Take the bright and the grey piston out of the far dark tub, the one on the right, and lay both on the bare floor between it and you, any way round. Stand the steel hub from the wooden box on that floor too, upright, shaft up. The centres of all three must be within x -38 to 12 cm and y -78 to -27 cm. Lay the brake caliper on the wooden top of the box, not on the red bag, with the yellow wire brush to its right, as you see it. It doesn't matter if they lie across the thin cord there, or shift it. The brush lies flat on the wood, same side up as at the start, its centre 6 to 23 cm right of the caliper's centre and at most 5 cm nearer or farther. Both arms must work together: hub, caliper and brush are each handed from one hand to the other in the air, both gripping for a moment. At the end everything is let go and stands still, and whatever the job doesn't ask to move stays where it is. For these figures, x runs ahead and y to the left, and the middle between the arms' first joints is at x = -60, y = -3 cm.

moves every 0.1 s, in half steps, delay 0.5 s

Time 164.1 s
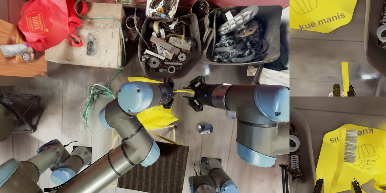C596 R540643243466594500499500400035 L529643244550587500500500600009

R517470500501500502540 L472478500
R522470500500500500540 L472478500
R519472499500500500539 L472478500
R515482500502500499527 L483486500
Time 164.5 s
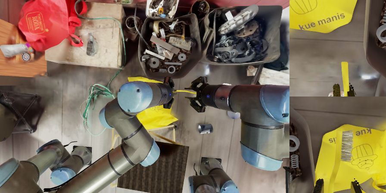C596 R542640243466594500499500400035 L528643244549587500500500600009

R506490500502502499515 L491492499
R501496502 L497496499
L497496499
L497496499
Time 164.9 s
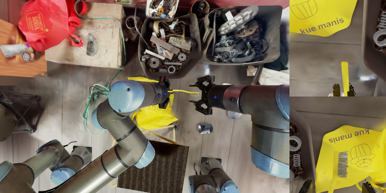C596 R545635243466594500499499400067 L523640245549587500500500600009

hold
L491504510498496501491
L468524538499482503491
L434548578498460505491
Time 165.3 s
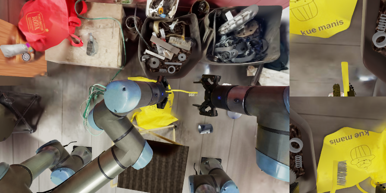C596 R546633243466594500498500400087 L522639245549587500500500600009

L396574614497440510491
L364586635497426510491
L333598643497414508491
L310602641498408505491
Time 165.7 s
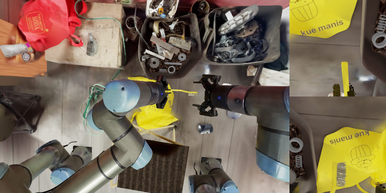C596 R546633243466594501499500400087 L521639246549587501498500600009

L295598630499406503491
L292590612503410501491
L301578589504416499491
L324564567506428498491
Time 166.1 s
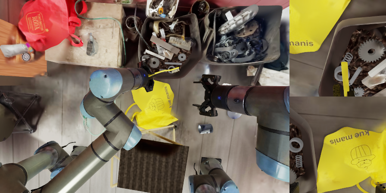C596 R546633243466594501498500400087 L505650263543589514467501594009

L361548546506444498491
L411530526504464499491
L461514511502484499491
L491506504
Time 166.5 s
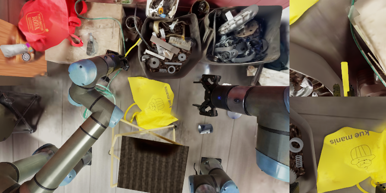C596 R546633243466594501498500400087 L463669289524590537416500554009

hold
hold
hold
hold
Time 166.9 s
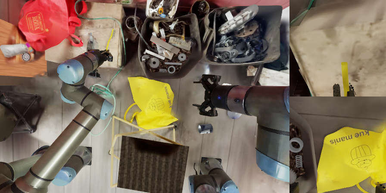C596 R546633243466594501498500400087 L440677297511588546403500524009

hold
hold
L500508500
L500516500
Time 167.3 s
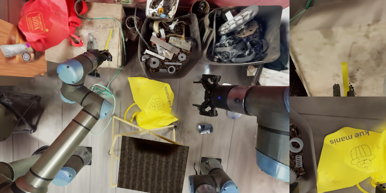C596 R546633243466594501498500400087 L440677297511588546403500523009

L499522498
L499524498
L499520498
L500518500
L500514500
L500514500
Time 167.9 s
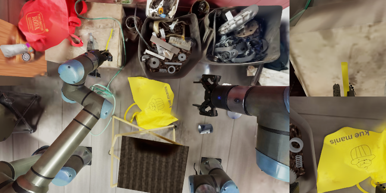C596 R546633243466594501498500400087 L440679297511588546403500523009

L499510498
L499508498
L499504498500500500522
L500504500500500500522
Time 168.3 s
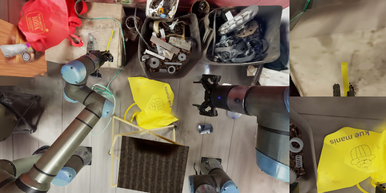C596 R546633243466594501498500400087 L440682297511588546403500523009

L500502500498500501522
L500502500498500501511
L500490496
L502482493
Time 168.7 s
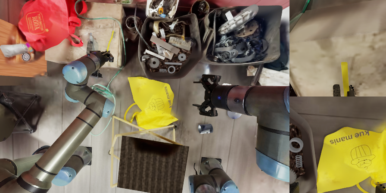C596 R546633243466594501498500400087 L440684297511588546403500523009

L501472491
L503472490
L502470493
L503470492
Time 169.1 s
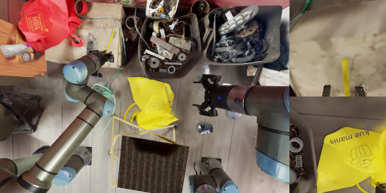C596 R546633243466594501498500400087 L440684297511588545403500523031

L502468493
L503468492
L502468493502500499529
L502470493502500499529
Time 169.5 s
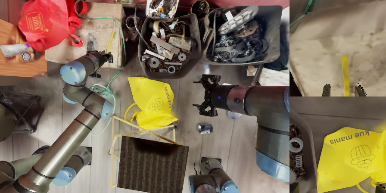C596 R546633243466594501498500400087 L440680296511589545403500524031

L501470491500500500528
L501472491498500501514
L503470492
L503470492
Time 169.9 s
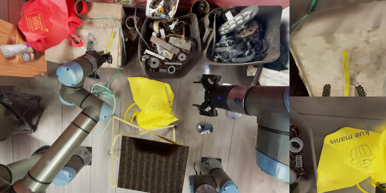C596 R546633243466594501498500400087 L440675294511589545403500524032

L503470490
L501468491
L502468493
L502470493
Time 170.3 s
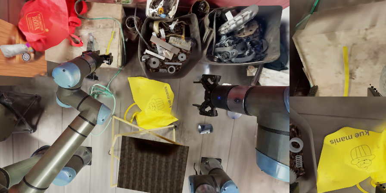C596 R546633243466594501498500400087 L440671293511589545403500524060

L502480495
L501488497
L502494499
L500494500
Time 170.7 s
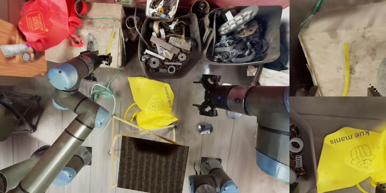C596 R546633243466594501498500400087 L440666292511589545403500524060

L500496500
L500496500
hold
hold
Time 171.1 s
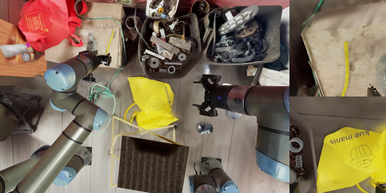C596 R546633243466594501498500400087 L440663291511589545403500524060

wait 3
R509504512498504501500
R533512545493518503500
R569526593484540504500
R609542635476560505500
R645562660471576507500
R678578669467584509500
R701592662466588511500
R712598645466586511500
R708600620468582511500
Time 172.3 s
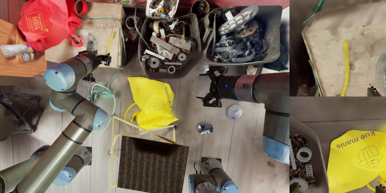C596 R554636254465594500483493402087 L440663291511589545403500524060

R689594593471572509500
R653578562478556509500
R597550535485534506500
R544522513494514502500
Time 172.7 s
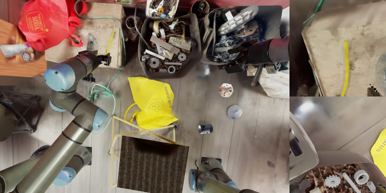C596 R586650284459591501437473427087 L440663291511589545403500524060

R512506504
hold
R503498501
hold
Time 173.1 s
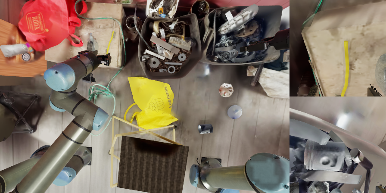C596 R618666300455589504416459465087 L440663291511589545403500524060

hold
hold
hold
hold
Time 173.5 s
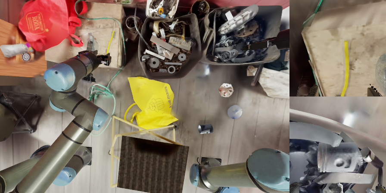C596 R622668301455589504415458469087 L440663291511589545403500524060

hold
R497508493497498499494
R494516485497494497494
R488526481495492498495
R485528484495492498500
R486528486495492498500
R486534486495492498500
R484536487497494499500
R484536491
R484534491
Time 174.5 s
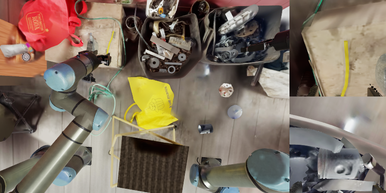C596 R621671299456590501415459467082 L440663291511589545403500524060

R484528493
R484530493
R483530494
R483530494
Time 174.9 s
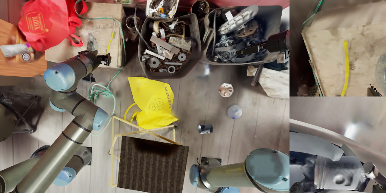C596 R619676297457590498416459465082 L440663291511589545403500524060

R483530496
R486524497
R488518498
R490516497
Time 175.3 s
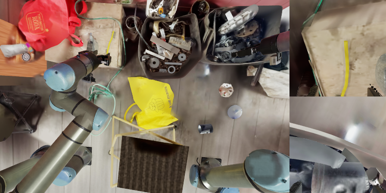C596 R617682296457590498416459464082 L440663291511589545403500524060

R490516497
R492514497
R495510498
R496508500498500501460
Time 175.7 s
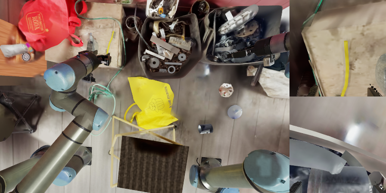C596 R615686295457590498416460464082 L440663291511589545403500524060

R496508500498500501460
R496506500498500501460
R497506497498500501460
R497504497498500501460
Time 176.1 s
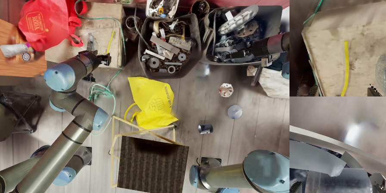C596 R614687295458591498416460464082 L440663291511589545403500524060

R497504499498500501460
R500494500499500498490
R503482501499500496490
R506472500500500494490
